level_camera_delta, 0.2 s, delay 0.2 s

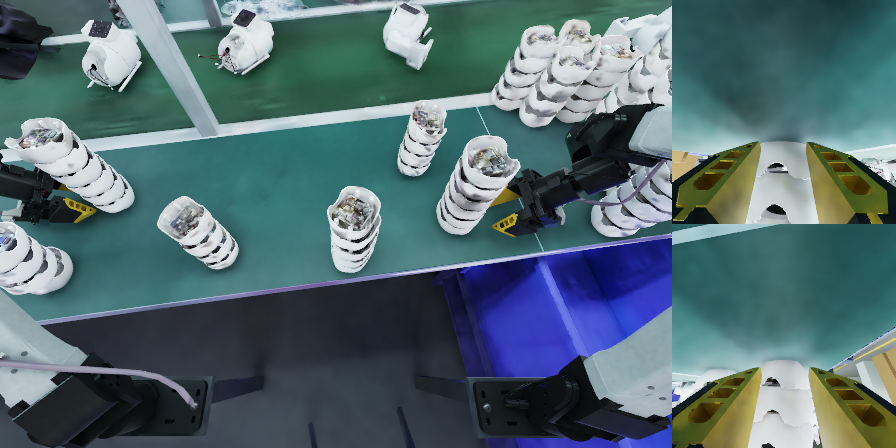R 311 517 271, -57 82 -1, 2 0 -100, 45. L -520 530 312, 55 82 14, -26 0 97, 45. Camera 549, -1 90 43, 100 1 0

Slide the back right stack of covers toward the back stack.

R470499504502498499499 L532486509503505502499
